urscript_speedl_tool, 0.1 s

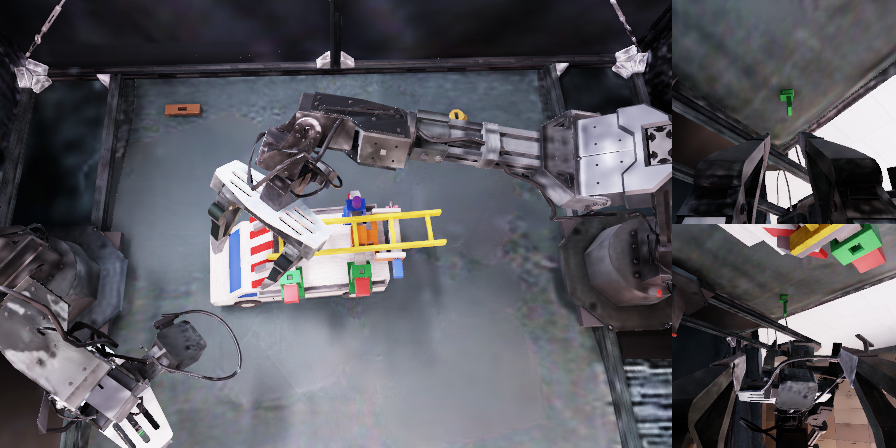R -112 602 160, -38 80 -46, 80 3 -60, 67. L -264 692 -21, -13 98 -15, 71 -2 -71, 24. Camera 822, 1 94 34, 100 -1 0

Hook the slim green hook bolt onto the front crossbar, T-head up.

speedl(in_tool([0.000, 0.000, 0.000, 0.00, 0.00, 0.00]), a=5) # right
rq_move(3) # right
speedl(in_tool([-0.006, 0.008, 0.058, 0.02, -0.09, -0.10]), a=5) # left
rq_move(162) # left
